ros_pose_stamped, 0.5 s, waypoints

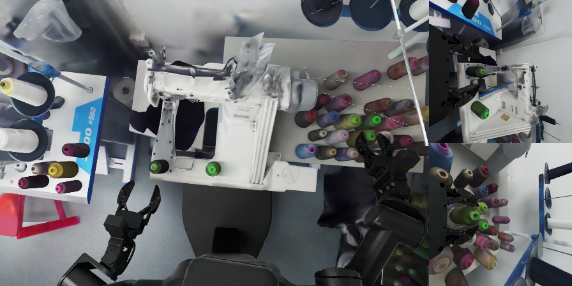R 386 -510 260, 80 -7 -60, -9 -100 -1, 56. L 210 275 346, 80 -14 -59, -17 -99 0, 75. Camera 296 3 1202, 7 5 -100, 1 -100 -5
right_pose: {position: {x: 0.3859, y: -0.5101, z: 0.2601}, orientation: {x: 0.892, y: -0.043, z: 0.449, w: 0.015}}
right_gripper: {position: 0.0559}
left_pose: {position: {x: 0.2097, y: 0.2753, z: 0.3462}, orientation: {x: 0.888, y: -0.077, z: 0.452, w: 0.038}}
left_gripper: {position: 0.0752}

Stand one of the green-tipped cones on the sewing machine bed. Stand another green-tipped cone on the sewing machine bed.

right_pose: {position: {x: 0.3864, y: -0.5037, z: 0.3607}, orientation: {x: 0.888, y: -0.039, z: 0.457, w: 0.021}}
right_gripper: {position: 0.0301}
left_pose: {position: {x: 0.2096, y: 0.2751, z: 0.3462}, orientation: {x: 0.888, y: -0.077, z: 0.452, w: 0.039}}
left_gripper: {position: 0.0759}
